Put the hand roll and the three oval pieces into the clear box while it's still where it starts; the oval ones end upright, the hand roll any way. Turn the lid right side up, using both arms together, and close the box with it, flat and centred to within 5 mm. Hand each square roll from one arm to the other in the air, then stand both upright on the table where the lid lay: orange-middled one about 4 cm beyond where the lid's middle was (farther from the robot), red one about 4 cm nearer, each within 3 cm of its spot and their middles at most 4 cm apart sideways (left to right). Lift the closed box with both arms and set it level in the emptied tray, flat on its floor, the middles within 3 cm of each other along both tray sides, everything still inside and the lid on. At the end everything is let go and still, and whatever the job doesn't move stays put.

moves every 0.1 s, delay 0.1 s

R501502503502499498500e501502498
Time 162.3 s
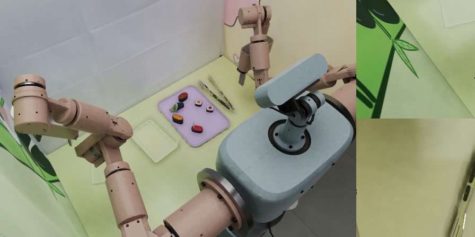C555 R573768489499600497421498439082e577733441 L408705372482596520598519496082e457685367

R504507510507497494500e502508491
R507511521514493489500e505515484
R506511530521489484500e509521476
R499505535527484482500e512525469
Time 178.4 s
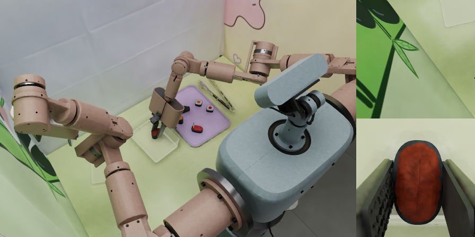C555 R474793433472593475433500574028e566713445 L408705372482596520598519496082e457685367

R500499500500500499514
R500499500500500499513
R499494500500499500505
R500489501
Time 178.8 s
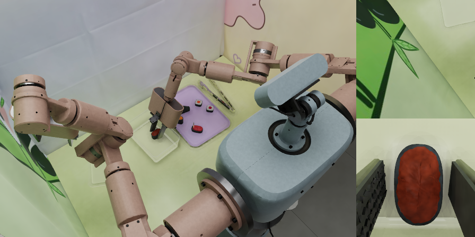C555 R473792433472593475433500574040e566712444 L408705372482596520598519496082e457685367

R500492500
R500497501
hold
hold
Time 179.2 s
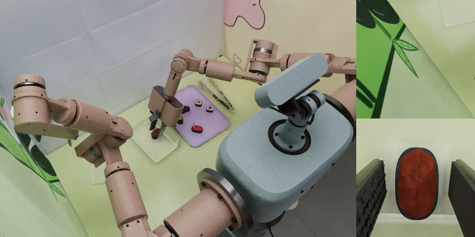C555 R473790433472593475432500573040e566710446 L408705372482596520598519496082e457685367

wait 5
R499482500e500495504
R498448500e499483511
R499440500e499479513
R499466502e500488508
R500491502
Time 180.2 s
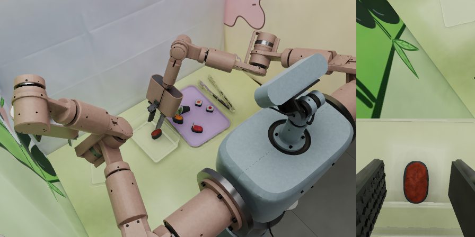C555 R472771432472592474432500573040e565706448 L408705372482596520598519496082e457685367

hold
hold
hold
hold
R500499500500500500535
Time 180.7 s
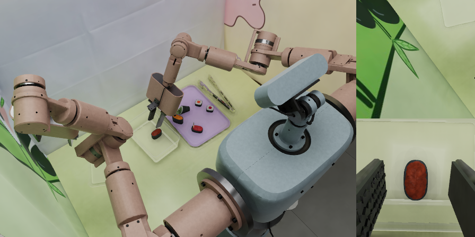C555 R473772433472592474432500573040e565705448 L408705372482596520598519496082e457685367

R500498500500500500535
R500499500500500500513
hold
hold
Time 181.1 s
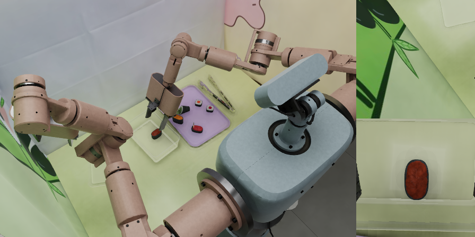C555 R473772433472593474432500573075e566706449 L408705372482596520598519496082e457685367

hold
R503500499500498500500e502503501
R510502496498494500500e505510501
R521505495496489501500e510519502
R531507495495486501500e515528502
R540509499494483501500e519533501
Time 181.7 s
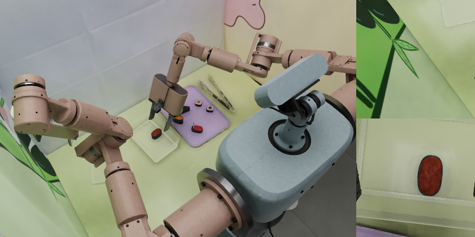C555 R481773431475591467422501562075e569712449 L408705372482596520598519496082e457685367

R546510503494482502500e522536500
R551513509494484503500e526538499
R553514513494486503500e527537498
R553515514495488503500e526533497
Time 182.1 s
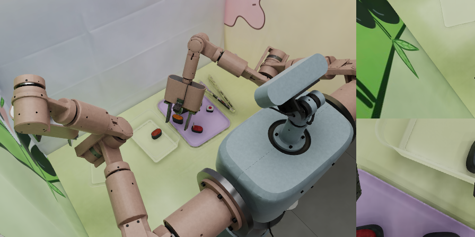C555 R500777434482587455408501539075e578725449 L408705372482596520598519496082e457685367

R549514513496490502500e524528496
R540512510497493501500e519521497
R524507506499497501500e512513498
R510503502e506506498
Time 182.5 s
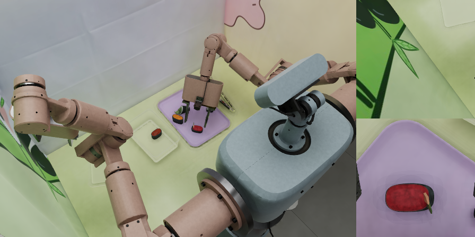C555 R516781438485585450404500529075e585734448 L408705372482596520598519496082e457685367

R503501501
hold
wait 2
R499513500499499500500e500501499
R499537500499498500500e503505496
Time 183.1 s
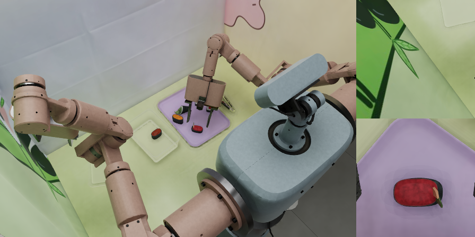C555 R517782439485585449404499528075e587735447 L408705372482596520598519496082e457685367

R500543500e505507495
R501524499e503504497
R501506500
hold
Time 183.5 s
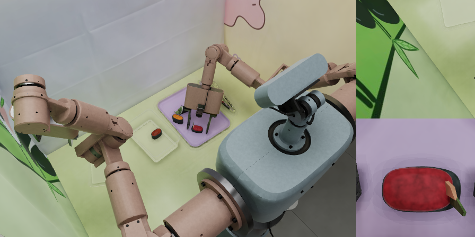C555 R517794438486585449404500527075e588737446 L408705372482596520598519496082e457685367

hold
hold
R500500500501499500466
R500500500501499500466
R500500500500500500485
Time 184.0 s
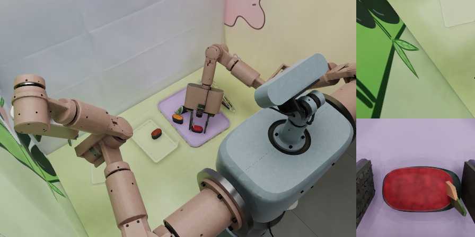C555 R517794439486585449404500527048e588737446 L408705372482596520598519496082e457685367

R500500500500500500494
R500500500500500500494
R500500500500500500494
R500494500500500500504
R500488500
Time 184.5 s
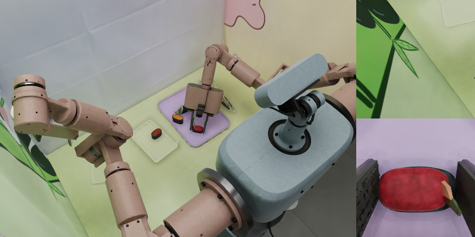C555 R517793439486585449404500526048e588737446 L408705372482596520598519496082e457685367

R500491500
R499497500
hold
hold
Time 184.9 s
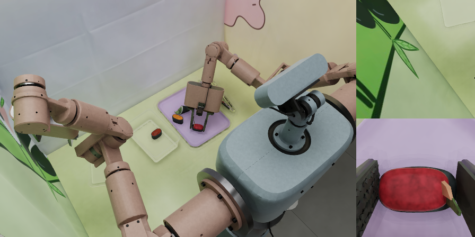C555 R517791439486585449403499526048e587736447 L408705372482596520598519496082e457685367

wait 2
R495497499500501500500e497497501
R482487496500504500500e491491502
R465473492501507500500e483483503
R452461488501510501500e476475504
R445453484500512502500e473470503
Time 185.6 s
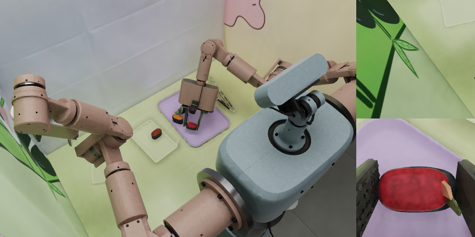C555 R505781436481585451407500537048e581730448 L408705372482596520598519496082e457685367

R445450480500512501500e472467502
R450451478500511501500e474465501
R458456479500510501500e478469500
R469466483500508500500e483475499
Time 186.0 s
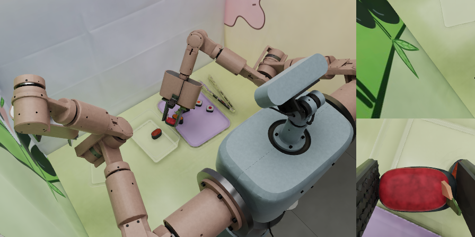C555 R485762427472584455416500554048e572718448 L408705372482596520598519496082e457685367

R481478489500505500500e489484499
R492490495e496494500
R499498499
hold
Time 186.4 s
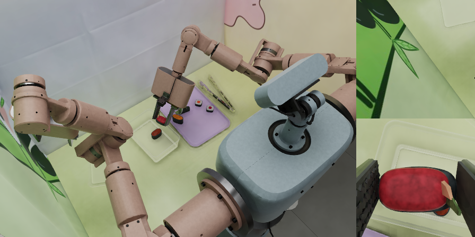C555 R480757424470584456418501557048e568713448 L408705372482596520598519496082e457685367

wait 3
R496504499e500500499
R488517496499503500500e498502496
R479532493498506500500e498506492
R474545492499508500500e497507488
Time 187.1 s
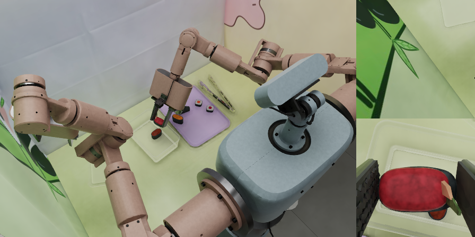C555 R475763424467584456421501561048e568714446 L408705372482596520598519496082e457685367

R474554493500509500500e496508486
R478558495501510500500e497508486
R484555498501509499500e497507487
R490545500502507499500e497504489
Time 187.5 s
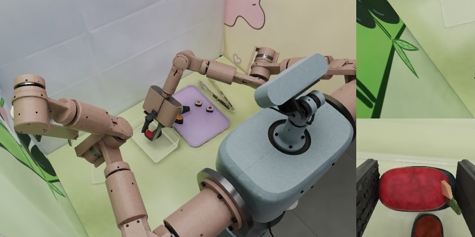C555 R465786422462584462430501572048e567717442 L408705372482596520598519496082e457685367

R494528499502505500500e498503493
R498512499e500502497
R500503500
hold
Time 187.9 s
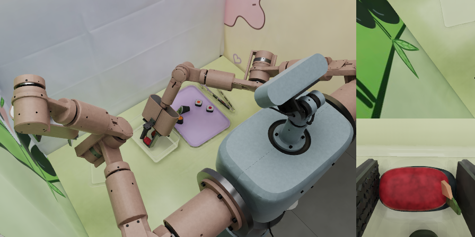C555 R464793422460585465433499574048e566718440 L408705372482596520598519496082e457685367

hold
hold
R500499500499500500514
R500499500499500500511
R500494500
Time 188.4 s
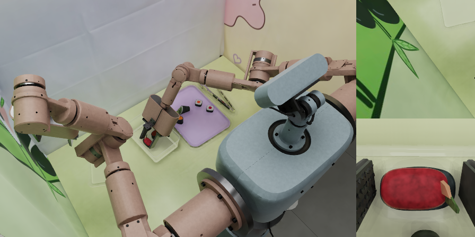C555 R464793422460585465433500574060e566718440 L408705372482596520598519496082e457685367

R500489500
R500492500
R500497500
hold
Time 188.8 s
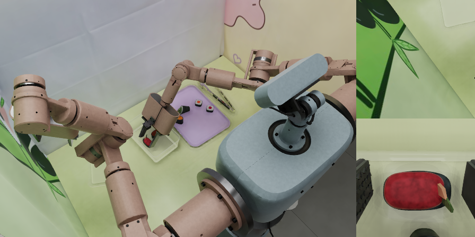C555 R464790422460584465433499574059e567718440 L408705372482596520598519496082e457685367

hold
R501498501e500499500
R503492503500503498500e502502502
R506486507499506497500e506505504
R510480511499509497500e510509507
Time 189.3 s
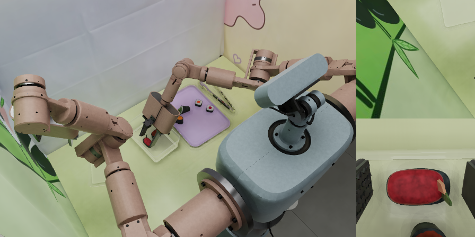C555 R465787423460585466436502577059e568719441 L408705372482596520598519496082e457685367

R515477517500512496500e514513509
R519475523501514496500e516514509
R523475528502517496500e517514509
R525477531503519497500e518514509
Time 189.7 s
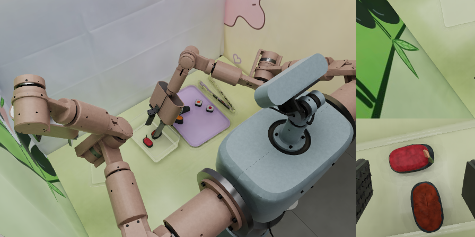C555 R472776432459588475455505589059e573723445 L408705372482596520598519496082e457685367

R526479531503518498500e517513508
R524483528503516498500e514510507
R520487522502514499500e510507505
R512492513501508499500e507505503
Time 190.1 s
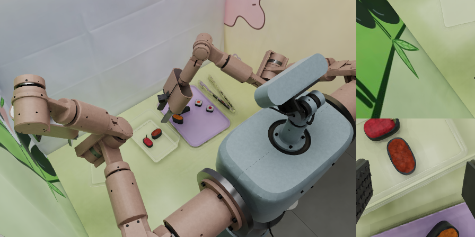C555 R481769443457589488479503598059e578727447 L408705372482596520598519496082e457685367

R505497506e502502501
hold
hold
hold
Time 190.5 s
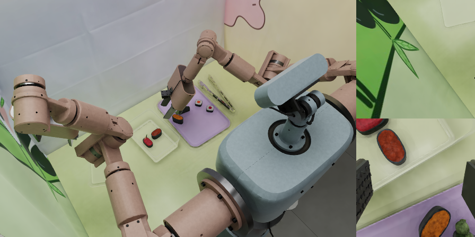C555 R483768444457590489481503598059e579728448 L408705372482596520598519496082e457685367

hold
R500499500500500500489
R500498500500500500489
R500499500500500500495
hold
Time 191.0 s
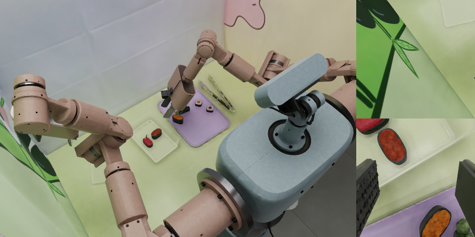C555 R483768444458590489481503598049e580728447 L408705372482596520598519496082e457685367

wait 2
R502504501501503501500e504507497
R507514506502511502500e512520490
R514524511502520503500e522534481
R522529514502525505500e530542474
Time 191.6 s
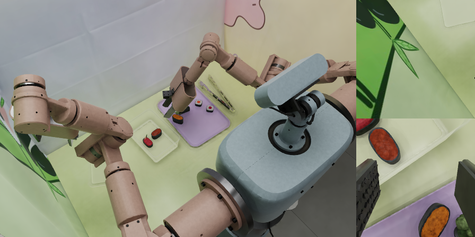C555 R485772447454589498497500600049e584735443 L408705372482596520598519496082e457685367

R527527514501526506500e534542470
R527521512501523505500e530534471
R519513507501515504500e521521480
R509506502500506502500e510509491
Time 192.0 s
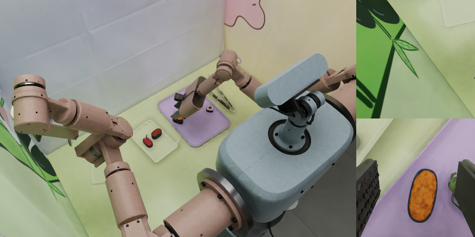C555 R494780452449585515528500596049e594747435 L408705372482596520598519496082e457685367

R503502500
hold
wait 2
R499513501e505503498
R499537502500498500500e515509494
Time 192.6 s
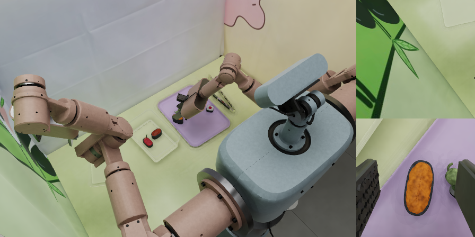C555 R494781452448584516530500595049e597750433 L408705372482596520598519496082e457685367

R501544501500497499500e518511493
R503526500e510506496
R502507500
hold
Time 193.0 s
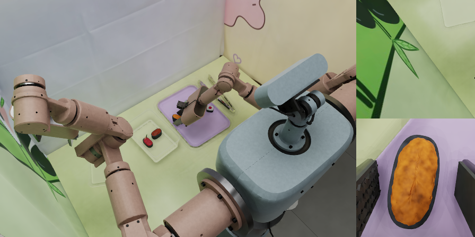C555 R495793453449585514528500596049e600752431 L408705372482596520598519496082e457685367

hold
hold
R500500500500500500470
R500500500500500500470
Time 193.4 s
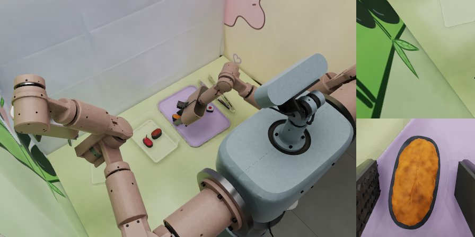C555 R495793453449585514528500596032e600752431 L408705372482596520598519496082e457685367

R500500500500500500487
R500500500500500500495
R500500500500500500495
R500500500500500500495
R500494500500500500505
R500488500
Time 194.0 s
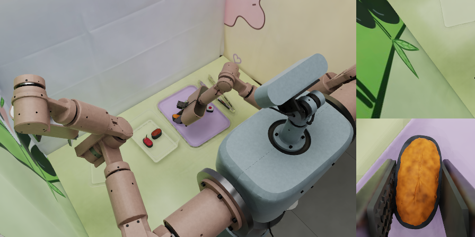C555 R495792453449585514528500596025e600752431 L408705372482596520598519496082e457685367

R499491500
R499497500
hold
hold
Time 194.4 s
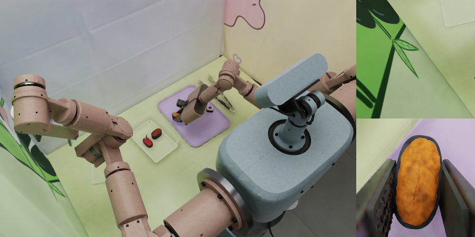C555 R495790453449585515527500596025e597749433 L408705372482596520598519496082e457685367

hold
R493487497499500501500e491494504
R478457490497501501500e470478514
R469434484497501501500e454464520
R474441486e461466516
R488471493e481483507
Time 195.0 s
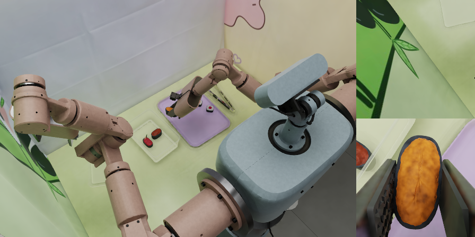C555 R486770448448584512528504596025e588743437 L408705372482596520598519496082e457685367

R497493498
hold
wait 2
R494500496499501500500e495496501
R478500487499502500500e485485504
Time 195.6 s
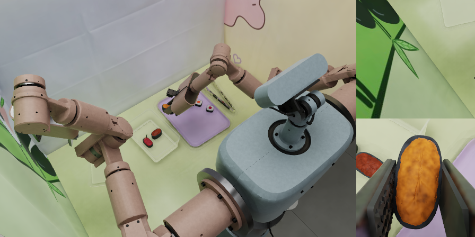C555 R485769447449585512529504596025e583737439 L408705372482596520598519496082e457685367

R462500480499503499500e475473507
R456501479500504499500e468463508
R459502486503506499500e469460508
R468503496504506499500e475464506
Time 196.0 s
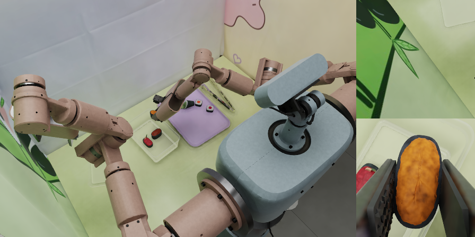C555 R469771439451586515537505593025e575728441 L408705372482596520598519496082e457685367

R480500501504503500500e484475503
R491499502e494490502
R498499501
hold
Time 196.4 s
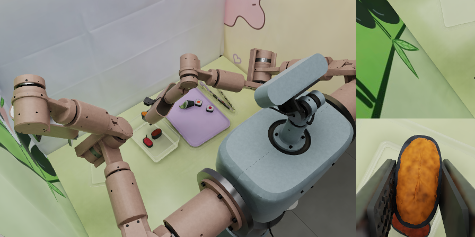C555 R464771440452585519540502592024e570721441 L408705372482596520598519496082e457685367

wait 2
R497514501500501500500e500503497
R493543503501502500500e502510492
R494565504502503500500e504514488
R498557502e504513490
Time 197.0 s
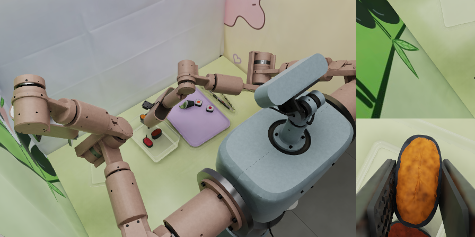C555 R462785441451585522542501591024e570722440 L408705372482596520598519496082e457685367

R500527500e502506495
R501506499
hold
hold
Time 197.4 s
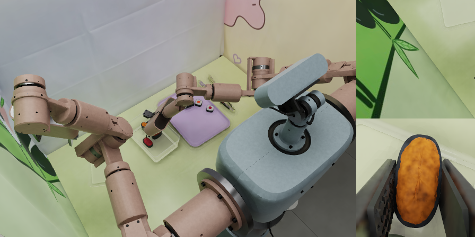C555 R462792441452585522543500590024e571725438 L408705372482596520598519496082e457685367

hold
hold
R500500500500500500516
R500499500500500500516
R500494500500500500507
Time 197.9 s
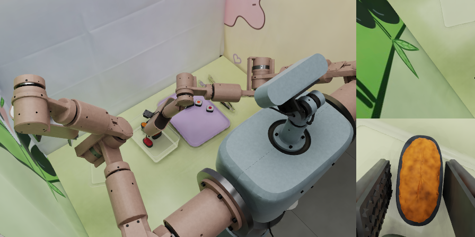C555 R462792441452585522543500590040e571725438 L408705372482596520598519496082e457685367

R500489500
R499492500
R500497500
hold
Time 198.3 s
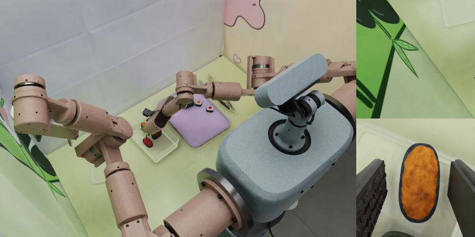C555 R462790441452585523542500591040e570724439 L408705372482596520598519496082e457685367

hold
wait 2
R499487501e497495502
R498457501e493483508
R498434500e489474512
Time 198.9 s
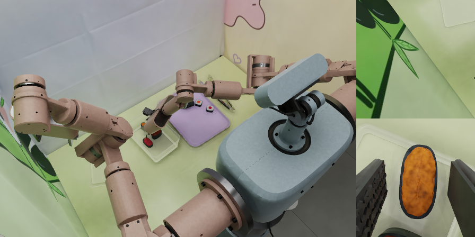C555 R462783441453585522543500590040e569721440 L408705372482596520598519496082e457685367

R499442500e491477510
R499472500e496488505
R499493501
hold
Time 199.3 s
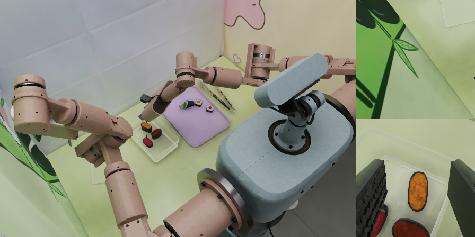C555 R462768441451584522542500591040e567715443 L408705372482596520598519496082e457685367

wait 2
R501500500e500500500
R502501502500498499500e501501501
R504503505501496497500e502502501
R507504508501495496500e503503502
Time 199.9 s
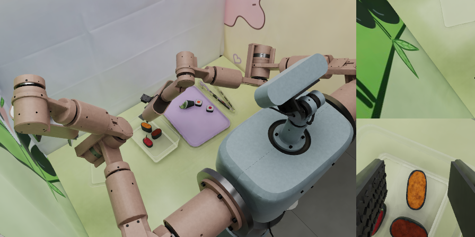C555 R462768442452585522540499592040e567716443 L408705372482596520598519496082e457685367

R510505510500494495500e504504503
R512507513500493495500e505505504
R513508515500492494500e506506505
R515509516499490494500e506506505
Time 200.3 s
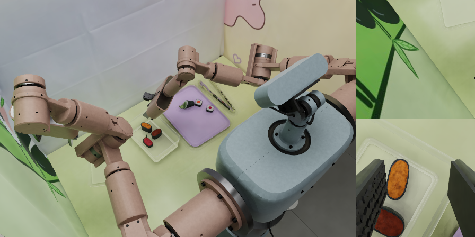C555 R467770447457588518529495596040e569717444 L408705372482596520598519496082e457685367

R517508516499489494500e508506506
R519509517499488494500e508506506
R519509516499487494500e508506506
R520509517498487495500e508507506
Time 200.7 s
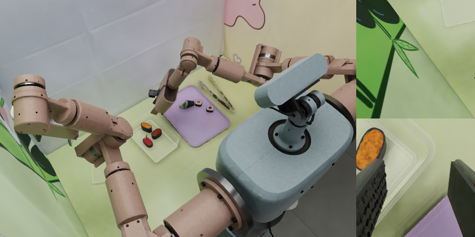C555 R474774453462592510509493599040e572720446 L408705372482596520598519496082e457685367

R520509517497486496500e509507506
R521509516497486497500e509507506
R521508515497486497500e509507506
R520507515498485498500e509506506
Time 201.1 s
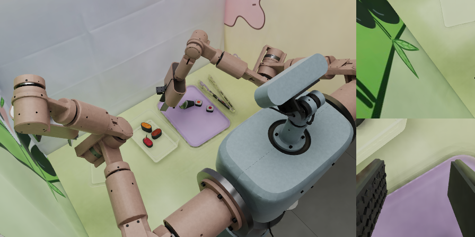C555 R482777460466594499486496599040e575722449 L408705372482596520598519496082e457685367

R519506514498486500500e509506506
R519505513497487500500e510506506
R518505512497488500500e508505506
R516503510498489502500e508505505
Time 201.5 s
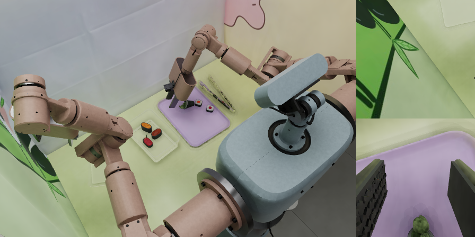C555 R489779465468594489465498594040e578724451 L408705372482596520598519496082e457685367

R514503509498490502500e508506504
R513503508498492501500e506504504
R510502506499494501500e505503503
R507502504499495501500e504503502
